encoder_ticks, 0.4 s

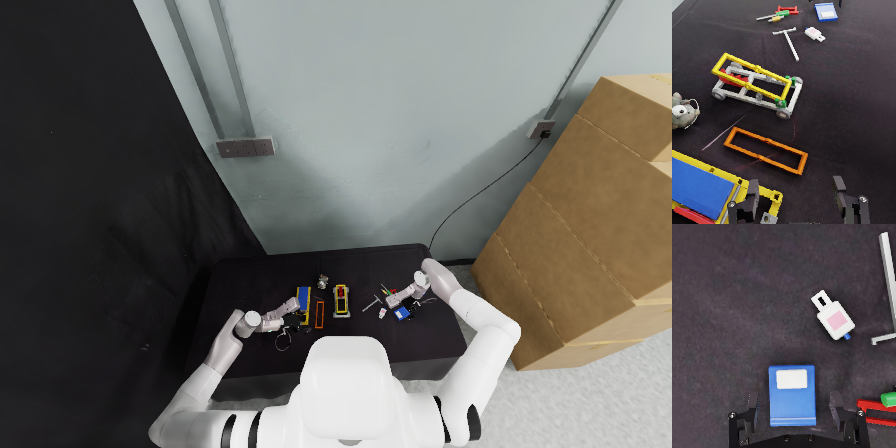R joints 80 49 -106 -67 16 -11 64, 435 -298 30, -10 25 -96, 93 36 -1, 68. L joints -17 59 34 -103 -28 22 -47, 393 141 96, 25 -73 -64, -95 -33 0, 71. Camera -58 14 1181, 67 -3 -74, -7 -100 -3
2954,2611,839,1291,2226,1922,2778,68,1850,2716,2437,880,1735,2298,1512,71

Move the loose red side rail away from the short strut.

3013,2517,825,1305,2165,2102,2805,68,1850,2716,2437,880,1735,2298,1512,71
